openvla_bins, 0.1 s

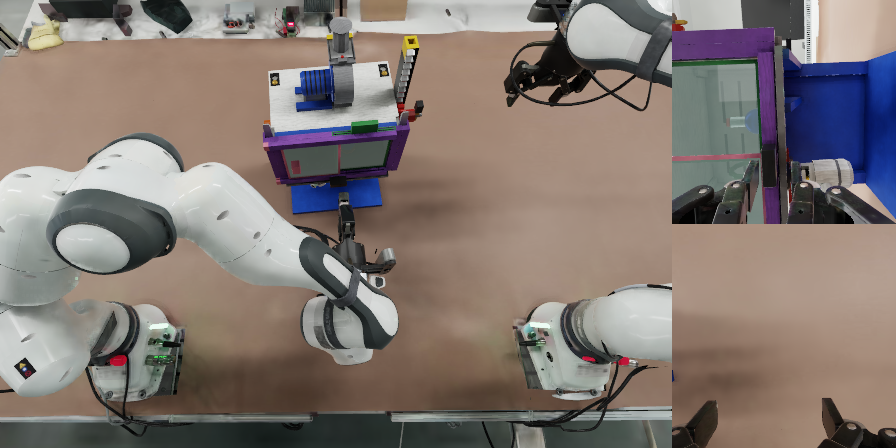R 413 -256 736, 0 35 94, 100 -2 0, 84. L 16 -55 816, -8 -93 36, -1 36 93, 28. Camera 935, -1 -35 -94

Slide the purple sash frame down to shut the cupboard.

128 128 128 128 128 128 248 128 128 128 128 127 128 80
